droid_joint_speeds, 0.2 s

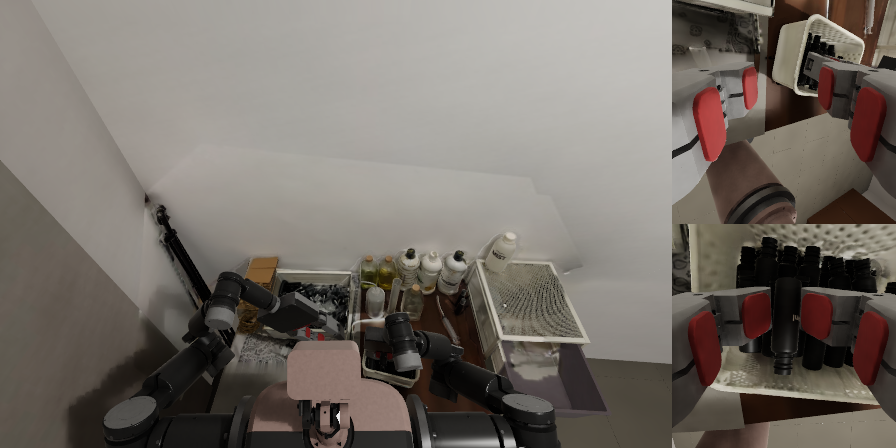R joints -55 108 -165 116 30 -137 -74, 318 -169 72, 17 -2 -99, -17 -98 -1, 16. L joints -142 -101 139 -115 -56 109 -94, 320 8 217, 1 -56 -83, -2 -83 56, 62. Camera -126 -27 1223, 69 2 -73, 0 -100 -2

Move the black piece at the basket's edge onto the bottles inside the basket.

[0.00, 0.00, 0.00, 0.00, 0.00, 0.00, 0.00, 0.86, 0.00, 0.00, 0.00, 0.00, 0.00, 0.00, 0.00, 0.39]
